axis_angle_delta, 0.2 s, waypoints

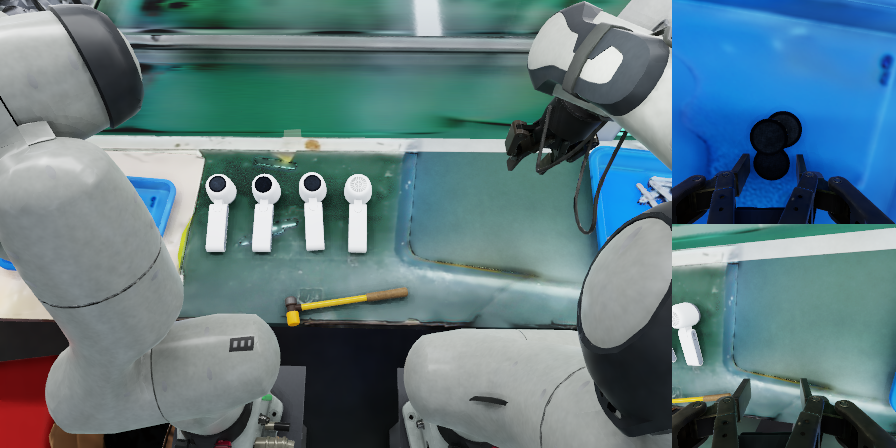R 378 -313 231, 0 17 -98, 1 -98 -17, 53. L 326 531 16, 0 0 -100, 8 -100 0, 50. Camera -99 -5 907, 47 3 -88, 2 -100 -2

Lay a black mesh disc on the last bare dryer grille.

right position: 0.0 0.0 0.0; gripper: 5.4
left position: 0.0 0.0 0.2; rotation: -0.17 -0.95 0.26 0.2; gripper: 5.0
